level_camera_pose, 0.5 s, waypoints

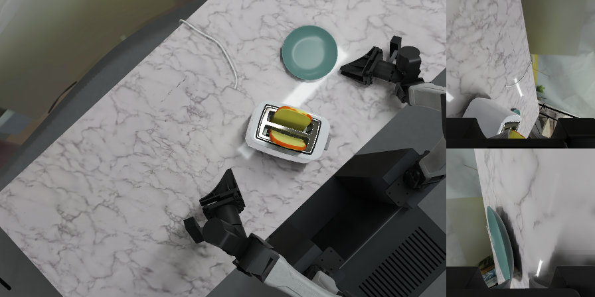R 378 1299 326, -80 43 43, 34 90 -27, 27. L 10 1047 -11, -29 56 78, -22 -83 52, 32. Camera 1320, -1 100 6, 100 1 0
R594825331420543543534590473027 L502762247471556578478417552032

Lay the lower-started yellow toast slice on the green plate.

R591813328421543544544590491032
